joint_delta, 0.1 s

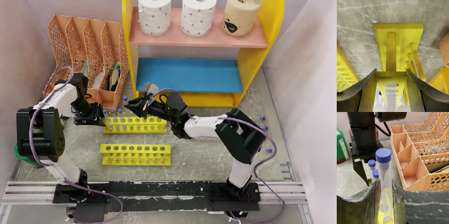R joints 49 104 51 58 -23 3, 290 121 215, 32 94 10, 95 -32 0, 13. L joints 0 96 66 -60 8 -90, 289 251 79, -1 -13 -99, 100 2 -1, 37. Camera -187 2 942, 52 -4 -85, -2 -100 4

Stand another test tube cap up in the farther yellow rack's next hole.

R501502492504500500487 L500500500500500500481
